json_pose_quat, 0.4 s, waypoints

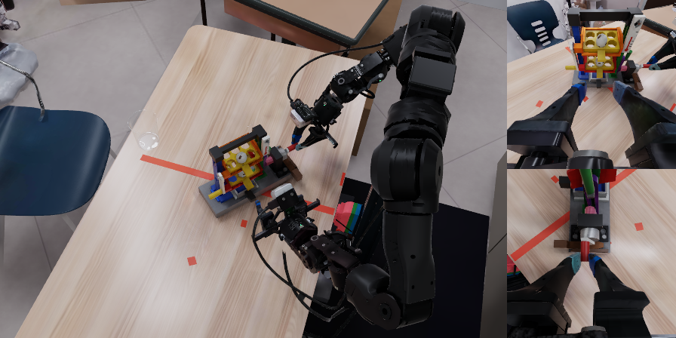R 222 -116 80, 43 49 -76, 76 -64 2, 12. L 235 107 161, 72 -61 -33, -65 -76 0, 39. Camera 99 646 1151, 16 -52 -84, -95 -30 0
{"right": {"position": [0.222, -0.116, 0.080], "rotation": [0.136, -0.849, -0.399, -0.319], "gripper": 0.012}, "left": {"position": [0.235, 0.107, 0.161], "rotation": [0.200, 0.765, -0.282, 0.544], "gripper": 0.039}}

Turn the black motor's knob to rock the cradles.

{"right": {"position": [0.215, -0.111, 0.073], "rotation": [0.142, -0.848, -0.399, -0.319], "gripper": 0.000}, "left": {"rotation": [0.201, 0.765, -0.281, 0.543], "gripper": 0.040}}
